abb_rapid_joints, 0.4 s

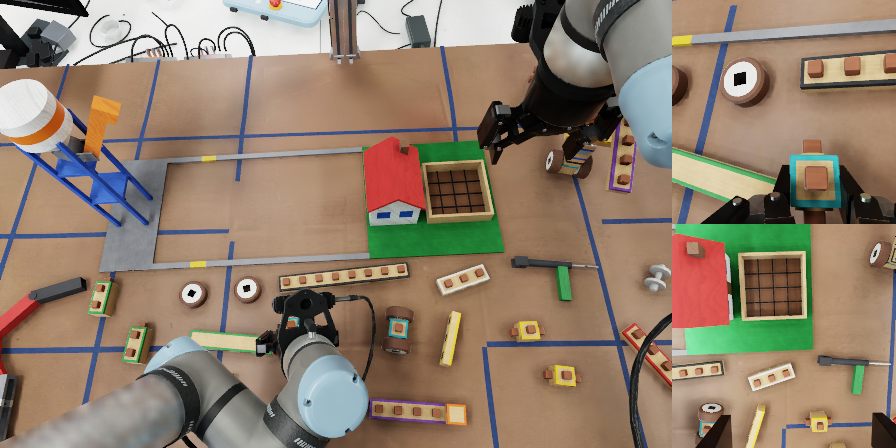R joints 91 -90 91 -93 -92 0, 502 -246 335, 2 -4 -100, 1 -100 4, 87. L joints -129 -102 -136 -23 120 -42, 335 103 52, 41 30 -86, 14 -95 -26, 32. Camera 192 -19 828, 41 5 -91, 0 -100 -5
T_ROB_R: MoveAbsJ [90.5,-89.8,90.7,-93.4,-91.8,-0.2], vmax, fine, tool0;
T_ROB_R: g_MoveTo 87.4;
T_ROB_L: MoveAbsJ [-129.0,-102.1,-136.0,-23.3,119.6,-41.8], vmax, fine, tool0;
T_ROB_L: g_MoveTo 31.7;

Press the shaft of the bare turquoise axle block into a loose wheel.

T_ROB_L: MoveAbsJ [-124.7,-100.9,-134.4,-29.8,119.3,-23.5], vmax, fine, tool0;
T_ROB_L: g_MoveTo 0.4;
